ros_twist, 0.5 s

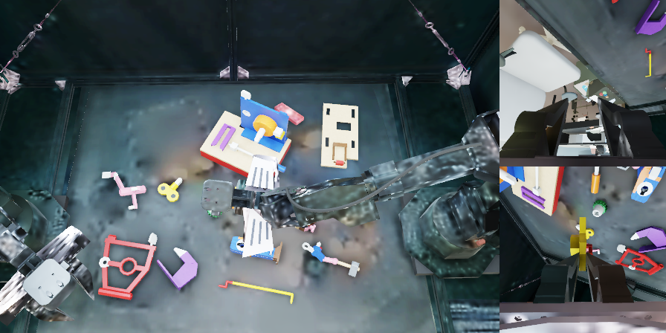R 17 -10 190, 41 48 -77, -90 13 -41, 7. L -190 233 254, -42 -46 -78, 79 -61 -6, 36. Camera -313 -21 961, 45 -1 -89, -1 -100 1

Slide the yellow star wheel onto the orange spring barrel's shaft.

right_twist: {linear: {x: 0.094, y: -0.010, z: -0.052}, angular: {x: -0.16, y: 0.31, z: -0.30}}
right_gripper: {position: 0.000}
left_twist: {linear: {x: 0.001, y: 0.007, z: -0.004}, angular: {x: -0.03, y: 0.00, z: -0.03}}
left_gripper: {position: 0.036}
